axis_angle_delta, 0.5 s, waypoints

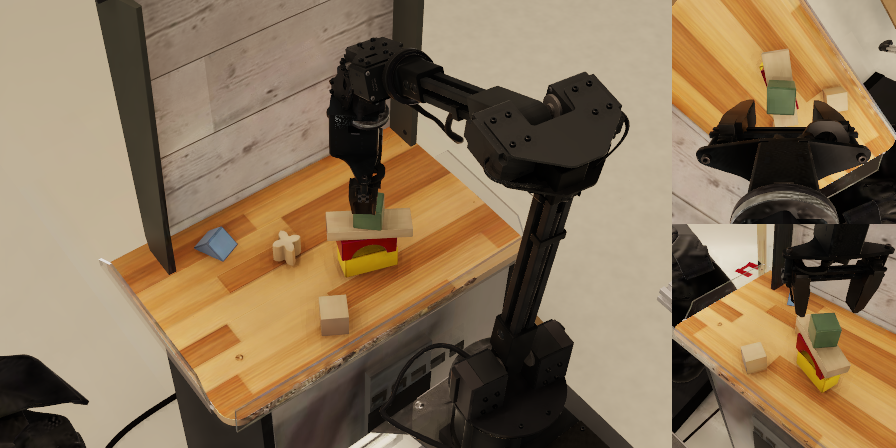R 251 -45 133, 0 1 -100, -74 68 1, 51. Camera -355 455 966, 53 -40 -75, -62 -79 -1

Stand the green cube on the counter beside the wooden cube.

position: -0.1 -0.3 0.0; rotation: -0.93 -0.08 0.36 0.8; gripper: 5.2
